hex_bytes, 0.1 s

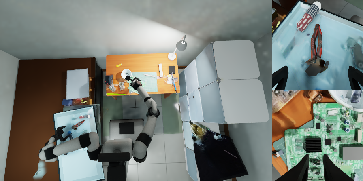R -26 1397 343, -24 96 13, 48 0 88, 20. L -629 1351 -112, 56 69 46, 63 1 -78, 82. Camera 1465, 0 98 19, 100 0 0

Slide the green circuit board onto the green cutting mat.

7FC7F58298068027E275A800800800800800800169
